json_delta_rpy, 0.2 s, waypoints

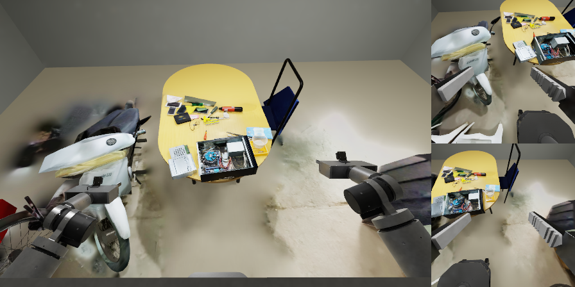R 541 -436 553, 74 -3 -67, -2 -100 3, 78. L 494 443 466, 72 3 -69, 1 -100 -4, 78. Base. Camera 84 1 1214, 64 1 -77, 0 -100 -1

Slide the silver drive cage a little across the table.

{"right": {"position": {"x": -0.4, "y": 0.1, "z": -0.5}, "rotation": {"roll": 0.1, "pitch": -0.2, "yaw": 0.1}}, "left": {"position": {"x": -0.1, "y": -0.3, "z": -0.1}}, "base": {"forward": 27.1, "left": 11.3, "turn_left": -0.1}}
